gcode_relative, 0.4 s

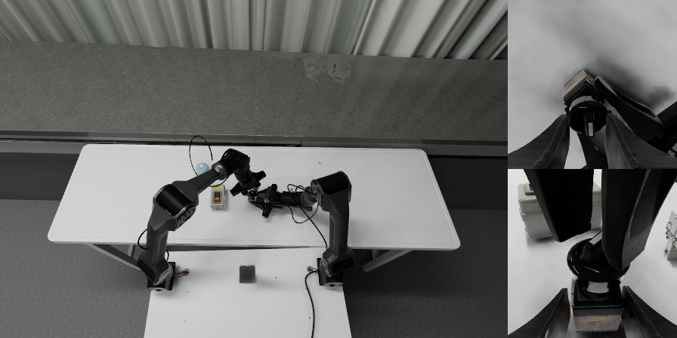R 280 -32 25, 31 88 -35, 94 -34 0, 32. L 284 -21 80, -4 -17 -98, 49 -86 13, 27. Camera -170 -17 1029, 51 -2 -86, -3 -100 0

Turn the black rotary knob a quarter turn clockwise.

T1 G91 G1 X0.0 Y0.0 Z0.0 A0.0 B0.0 C0.0 S13.8
T2 G91 G1 X-0.3 Y-0.1 Z-0.1 A0.2 B0.1 C0.1 S2.8
